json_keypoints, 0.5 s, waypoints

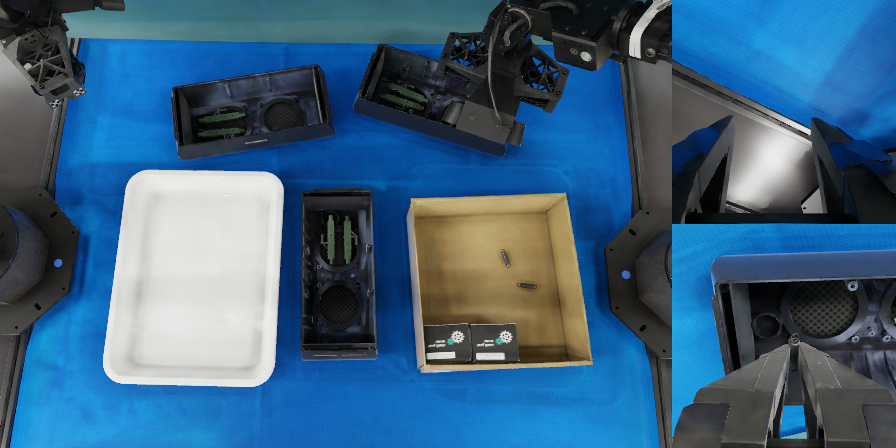R 227 -194 97, 1 -1 -100, 34 94 0, 3. L 223 362 138, -1 0 -100, -85 -52 1, 40. Camera -169 -19 823, 29 3 -96, 4 -100 -2
{"right": {"points": [224.9, -192.9, 216.9, 222.7, -204.8, 96.9, 230.4, -183.4, 96.8]}, "left": {"points": [224.4, 361.8, 257.8, 197.5, 346.4, 138.1, 248.5, 377.7, 137.6]}}

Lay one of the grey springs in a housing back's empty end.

{"right": {"points": [243.8, -189.9, 219.4, 241.2, -199.5, 99.4, 247.3, -180.5, 99.4]}, "left": {"points": [224.5, 361.6, 257.9, 197.5, 346.3, 138.1, 248.6, 377.8, 137.6]}}
